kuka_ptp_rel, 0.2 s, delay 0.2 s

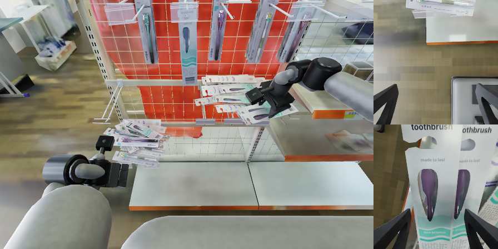R joints -33 49 -29 -103 -32 7 -83, 570 -227 854, 13 6 -99, 93 33 14, 61. L joints 34 34 29 -149 52 85 19, 360 309 755, 44 8 -89, 0 -100 -9, 89. Torso joints 701. Base. Camera 64 59 1296, 70 0 -72, 0 -100 0

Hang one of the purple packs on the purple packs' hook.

R: PTP_REL {A1 -0.04, A2 0.00, A3 0.00, A4 0.04, A5 0.20, A6 0.00, A7 0.12}
R: GRIP(61.5)
